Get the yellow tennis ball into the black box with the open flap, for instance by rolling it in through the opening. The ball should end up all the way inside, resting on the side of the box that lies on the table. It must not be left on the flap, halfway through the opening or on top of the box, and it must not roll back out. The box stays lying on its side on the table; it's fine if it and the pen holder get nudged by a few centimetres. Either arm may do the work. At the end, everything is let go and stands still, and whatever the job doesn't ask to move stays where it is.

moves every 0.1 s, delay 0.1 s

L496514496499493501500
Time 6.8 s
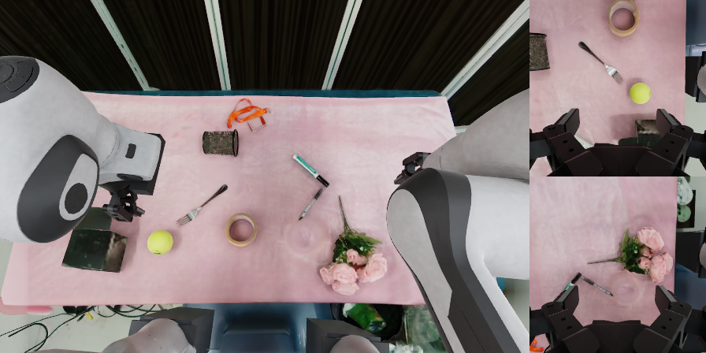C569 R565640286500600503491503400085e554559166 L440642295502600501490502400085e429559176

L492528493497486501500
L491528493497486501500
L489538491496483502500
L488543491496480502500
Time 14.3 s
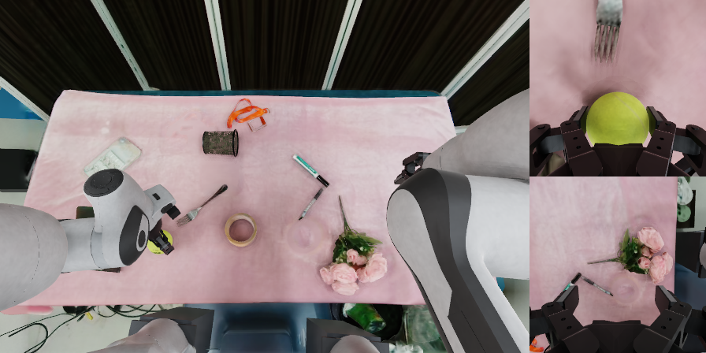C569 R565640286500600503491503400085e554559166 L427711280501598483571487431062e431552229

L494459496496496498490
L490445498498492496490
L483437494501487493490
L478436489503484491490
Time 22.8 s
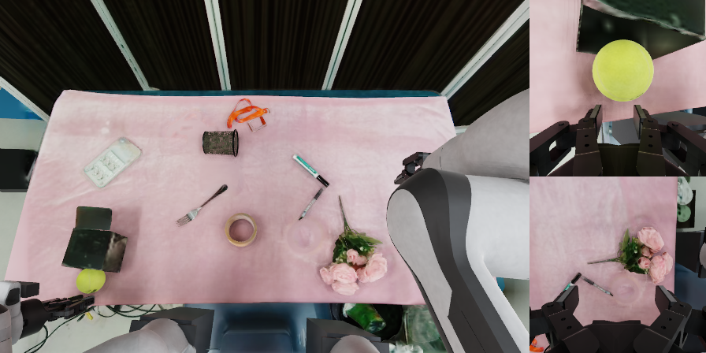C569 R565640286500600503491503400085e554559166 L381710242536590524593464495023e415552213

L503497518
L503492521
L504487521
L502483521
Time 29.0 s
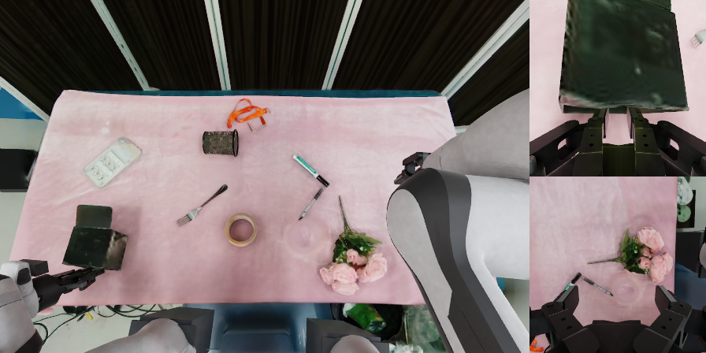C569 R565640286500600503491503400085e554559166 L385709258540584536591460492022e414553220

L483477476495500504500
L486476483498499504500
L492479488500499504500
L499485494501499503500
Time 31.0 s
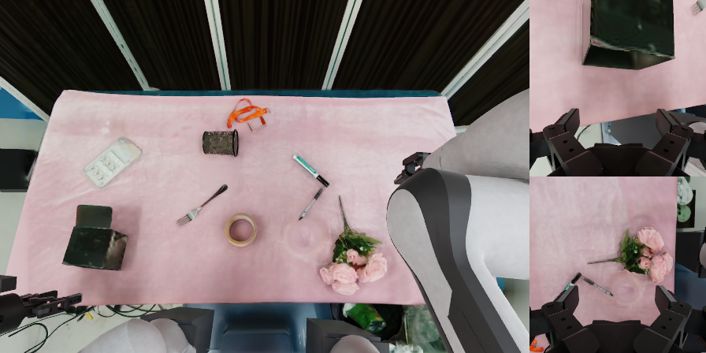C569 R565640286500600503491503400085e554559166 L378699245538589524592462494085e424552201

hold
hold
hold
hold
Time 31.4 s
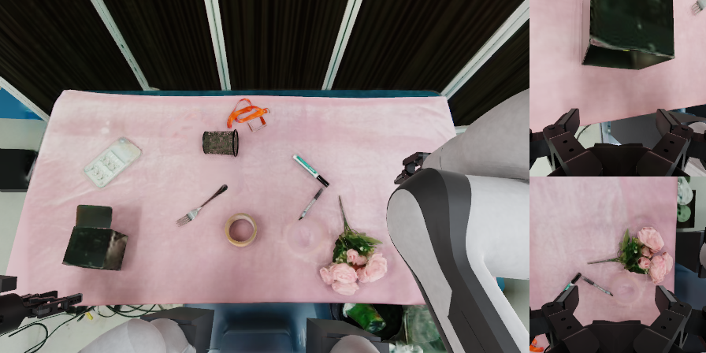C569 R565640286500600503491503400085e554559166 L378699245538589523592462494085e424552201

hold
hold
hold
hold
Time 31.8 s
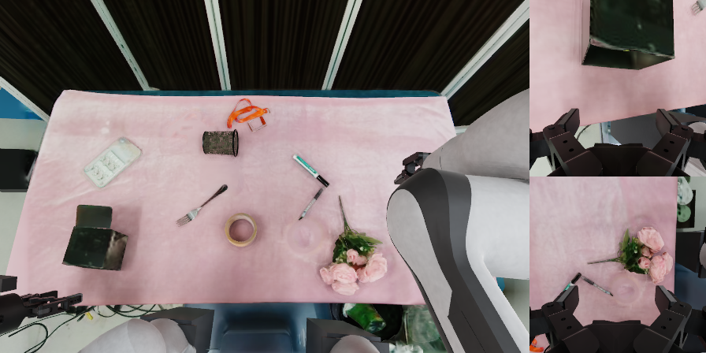C569 R565640286500600503491503400085e554559166 L378699245538589523592462494085e424552201

hold
hold
hold
hold
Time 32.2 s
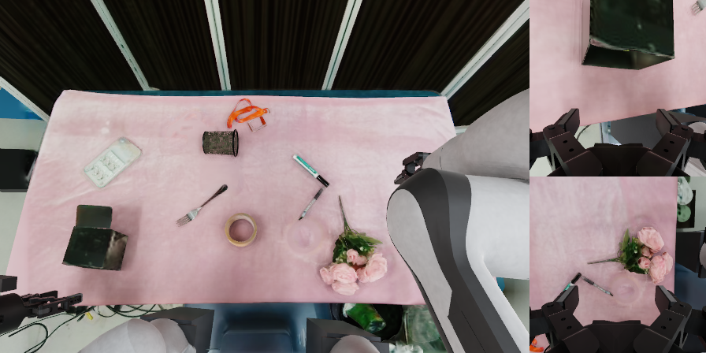C569 R565640286500600503491503400085e554559166 L378699245538589523592462494085e424552201

done
